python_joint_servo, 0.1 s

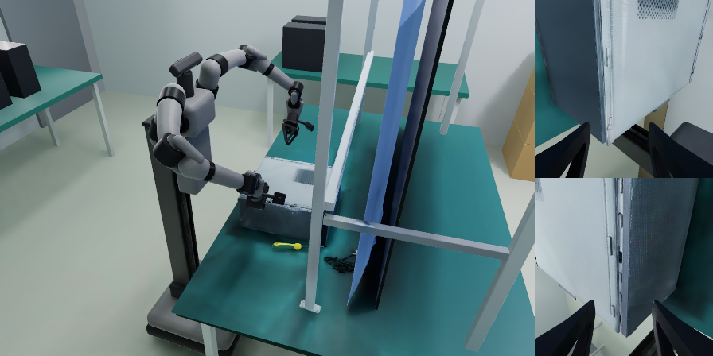R joints -67 56 -90 -104 127 37 2, 312 -61 209, -5 68 -74, 5 -73 -68, 45. L joints -69 78 -88 -77 80 53 -62, 276 368 236, 4 -72 -69, 5 -69 73, 45. Camera 774 -1207 1153, -29 77 -56, 93 36 0
right.servo_j([-1.170, 0.973, -1.574, -1.813, 2.209, 0.650, 0.027])
right.gripper.move(0.045)
left.servo_j([-1.209, 1.359, -1.534, -1.349, 1.405, 0.922, -1.085])
left.gripper.move(0.045)

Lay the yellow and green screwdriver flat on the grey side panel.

right.servo_j([-1.172, 0.978, -1.574, -1.812, 2.208, 0.652, 0.021])
left.servo_j([-1.209, 1.361, -1.532, -1.342, 1.399, 0.923, -1.094])
